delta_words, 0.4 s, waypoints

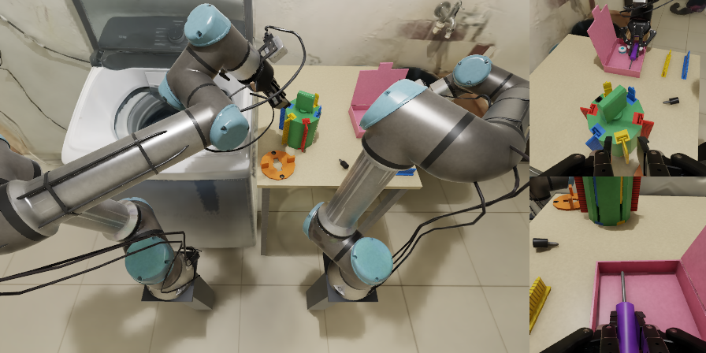R 426 703 653, -69 72 -3, -4 1 100, 23. L 60 517 565, 54 80 26, 34 7 -94, 31. Camera 1611, 1 85 52, 100 -2 0

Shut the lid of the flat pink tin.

R down 2 away 1 open 13 L left 23 down 68 near 19 ccw 15 tipright 9 open 1
